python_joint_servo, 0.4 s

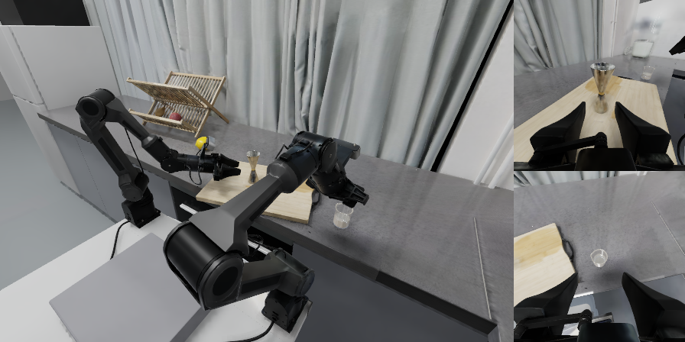R joints -11 39 -45 0 61 3, 187 -320 147, 62 -13 -77, -21 -98 -1, 74. L joints -48 76 -15 -2 -44 0, 238 45 80, 68 -70 -22, -72 -70 0, 47. Camera -317 -421 499, 71 48 -51, 56 -83 0
right.servo_j([-0.185, 0.681, -0.787, 0.007, 1.057, 0.047])
right.gripper.move(0.074)
left.servo_j([-0.833, 1.333, -0.264, -0.030, -0.762, 0.002])
left.gripper.move(0.047)

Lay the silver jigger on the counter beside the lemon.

right.gripper.move(0.075)
left.servo_j([-0.843, 1.353, -0.268, -0.019, -0.818, 0.002])
left.gripper.move(0.046)
